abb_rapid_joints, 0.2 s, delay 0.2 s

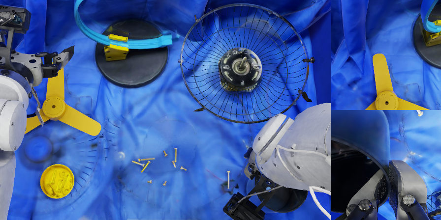R joints -134 94 97 -117 -42 -10 -2, 311 -191 104, 1 0 -100, 64 77 1, 2. L joints 69 -77 -84 -105 74 1 -62, 553 237 207, 79 -12 -61, -16 -99 -1, 120. Camera 186 4 1022, 27 -1 -96, -3 -100 0
T_ROB_R: MoveAbsJ [-134.4,94.1,96.8,-117.1,-42.3,-10.3,-1.8], vmax, fine, tool0;
T_ROB_R: g_MoveTo 2.2;
T_ROB_L: MoveAbsJ [69.5,-76.6,-83.7,-104.9,73.5,0.8,-61.8], vmax, fine, tool0;
T_ROB_L: g_MoveTo 120.2;

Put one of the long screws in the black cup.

T_ROB_R: MoveAbsJ [-133.9,92.3,93.6,-121.0,-45.0,-6.9,-1.1], vmax, fine, tool0;
T_ROB_R: g_MoveTo 0.0;
